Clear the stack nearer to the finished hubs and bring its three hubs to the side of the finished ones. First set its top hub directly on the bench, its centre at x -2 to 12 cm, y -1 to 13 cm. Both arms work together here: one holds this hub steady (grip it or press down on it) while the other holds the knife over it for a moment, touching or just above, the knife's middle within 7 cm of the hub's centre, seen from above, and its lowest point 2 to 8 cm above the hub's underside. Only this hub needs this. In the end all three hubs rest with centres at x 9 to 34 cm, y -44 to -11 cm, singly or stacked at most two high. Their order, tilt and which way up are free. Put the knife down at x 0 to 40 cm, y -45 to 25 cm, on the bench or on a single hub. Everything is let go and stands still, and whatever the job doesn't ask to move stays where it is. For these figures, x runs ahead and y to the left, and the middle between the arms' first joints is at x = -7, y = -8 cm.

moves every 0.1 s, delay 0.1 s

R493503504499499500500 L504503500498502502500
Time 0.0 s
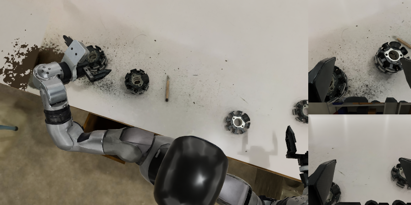C579 R602657266505526596600506493081e578673204 L457660317566558548560498420082e436654259

R487507508 L508506499497503505500
R477512515497497500495 L513510499495505508492
R469515519496496501495 L515513499494506509492
R460520525494495501492 L517515499493507511490e500483503
R454526528493494501494e497509513 L519517498493507513494e501481504
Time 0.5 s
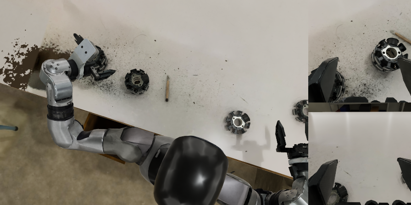C579 R595661271504528596600507494076e578677209 L461664317563566540555498416074e436651261

R442530532492491501491 L524517497493509513490
R436529536492490501494 L526515498494510513492
R430528535492490500491e504499510 L523518497493509514490
R428530533490491501493e508494513 L520519497493508514493
R425528530490493502490 L517516498494506513492
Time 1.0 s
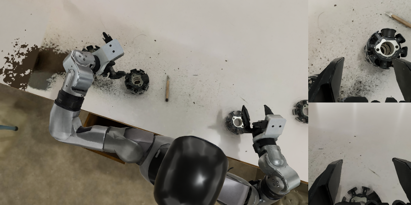C579 R572674285497540591600504501063e577680217 L471672316550583523543500410058e438644266

R424527528490494503493 L516515498495505511495
R423528521487496503490 L512512499496504509494
R424529517485497501493e476507566 L511511499497504508500
R426528512484498499490e472498564 L508508500498503506500
R429527509484499498493 L506506499498502505500
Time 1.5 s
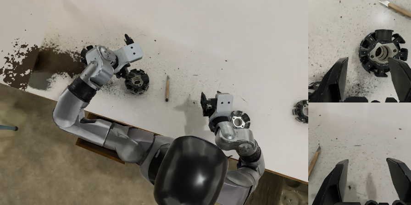C579 R539683298489553584599508508048e574680240 L477678315537592513533500406049e441640273

R439522508486501498492 L503503500
R448522507487503498495
R457522503488503501494
R463518503490503501500
R475509505494502500500
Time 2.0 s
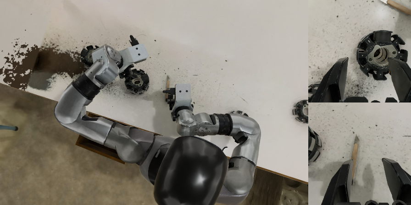C579 R514691301490567573600507507036e564667265 L479679315534593511532499405049e442639275

R481503507497501500500
R489500505
R493496503
R495494502
R496494501
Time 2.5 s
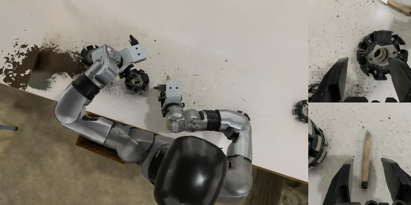C579 R509695303493571570600506505036e557666268 L479679315534593511532499405049e442639275

R496494502
R496493502
R496494501
R496494501
R496493501
R496494501
R496494501
R496493501
R496494501
R496494501
R496493501
R495494501
R495494501
R496494501
R496494501
R496494501
R496494501
R496494501
R496494501
R497494501
R497495501
R498497500
R499498501
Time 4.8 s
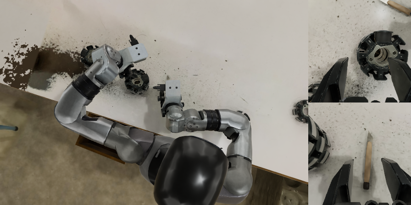C579 R508694303491571570600507505035e557666268 L479679315534593511532500405049e442639275

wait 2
L500502500
L501504500
L501506500
L501508499
R500502500500501499500 L501508498
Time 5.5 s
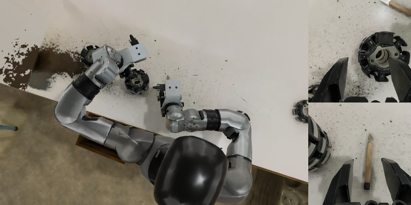C579 R508693303491570571600507506035e557666268 L479680316534593512533500406049e442639275

R500504500 L501509498
R500506500 L501509498
R500507500 L500509498
R500507500 L500509498
R500507500500500499500e497512494 L500509497
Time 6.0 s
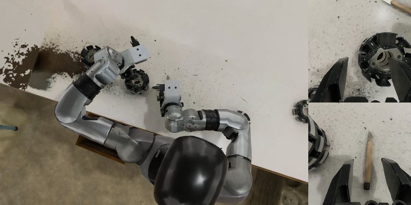C579 R508695303492571570600506505035e556666268 L479682316534593513533501405049e442639275

R500507500e497513494 L500510497
R500504502 L500509497
R501503503 L499509498
R500505501 L499509498
R500506500 L499509498
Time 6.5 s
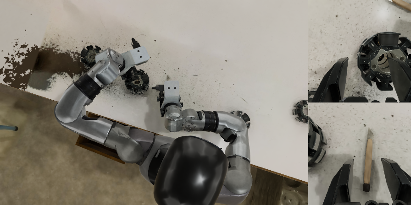C579 R508697303493571570600505505035e556670266 L480685316534593512532501405049e442639275

R499507499501500499500 L499509498
R500507500e497511494 L499509498
R500507500e497512493 L499509498
R500506500 L499509498
R499503501 L499508498
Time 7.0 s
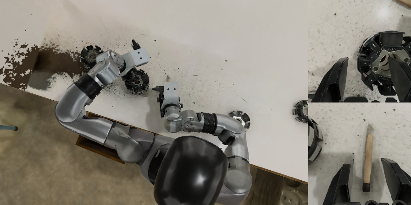C579 R508700303494572570600504504035e555673264 L480688316534593512532501405049e442639275

R498505500 L499507498
R499507499 L499507498
R499508499 L499507497
R499505499 L499506498
R499505499e497509494 L499504498
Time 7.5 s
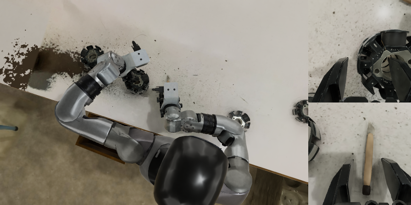C579 R508702303494571570600504505035e555674263 L479690316534593512532501405049e442639275

R499506499e496511492 L499503497
R499505500 L499503498
R500500500500500500500 L500500500500500500500
R500500500
hold
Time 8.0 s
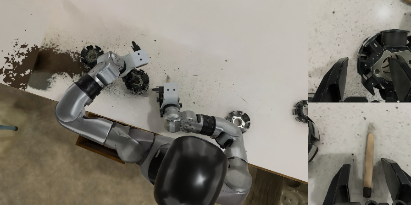C579 R508703304494570571600505504035e554676262 L479690316534593512532501405049e442639275

R499501499
R498501498
R498501498
R498501498
R498502497500499500465 L500502498
R498502497500499500465 L499503497499500500500
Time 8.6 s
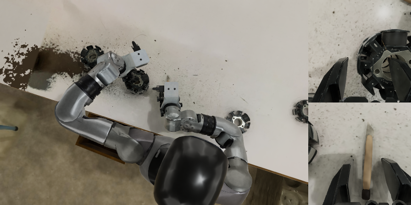C579 R508703304494570571600505504028e554676262 L479690316534593513532501405049e442639275

R498502498500499500479 L499503497499500500460
R498502498500499500488 L499503497498500500460
R499502498500499500488 L499503498499500500465
R499502498500499500488 L499502499499500500469
R499501498 L499502499499500500469
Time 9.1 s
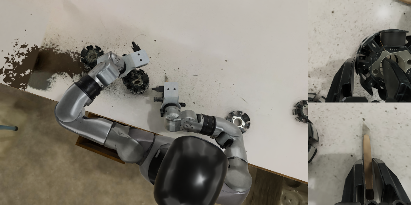C579 R508703304494570571600505504012e555676262 L479690316534593512532501405032e442639274

R499501498 L499502498499500500469
R498495497500495500490 L499494498
R498488497500492500490 L499485498
R502482494500486500490 L500477499
R506480491500482500490 L501473502
R519484482500476499490e540490488 L500483501
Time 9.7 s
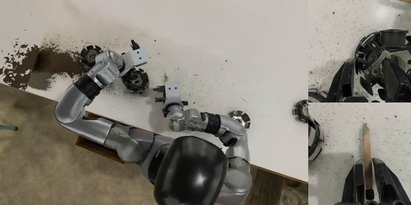C579 R510699304488570571599503514012e559673262 L479686315534593511533499405032e442639274

R527488473500471499490e551489477 L500491502
R537491466502467498490 L500497501
R539490462503465498490 L500498501
R536491463503466498490 L500498501
R533491468504469498490 L500498501
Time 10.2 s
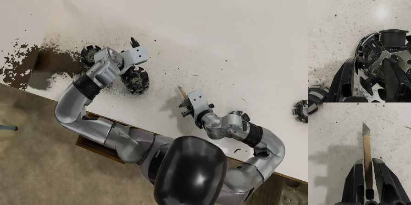C579 R527695293462571560585500553012e582664248 L479683315534593511533499406032e442639275

R526492475504474499490 L500498501
R524493481504478499490 L500498501
R517494487504483499490 L500498501
R514495491504488499490
R507497495503493500490
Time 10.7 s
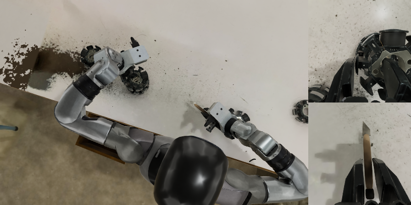C579 R539693282445570547563498577012e591654229 L479682315534593511533500405032e442639274

R503498499502497500490
hold
R502501501
R502501501
R502501501
R502501500
R502501500
R502501500
R502501500
R502501500
R503501501
R502501501
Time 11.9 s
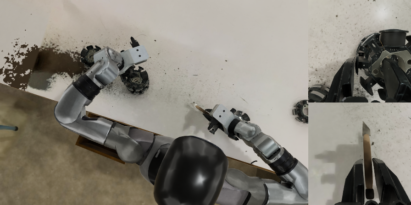C579 R540692282443568546560496580012e592653226 L479682315534593512533500405032e442639274

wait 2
Le500500500
L501500500e500501500
L502501499500499499490e499502500
L502503498499498498490e499504500
L502506495498497498490e498506500
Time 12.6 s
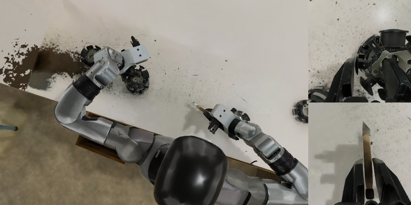C579 R540692282443568546560496580012e592653226 L480681316536592513532501405032e442639275

L505506494497498497490e499507500
L506508492496498497490e499508501
L508509491496498497490e499509502
L510510490496499497490e499511503
L512511488495500497490e500511505
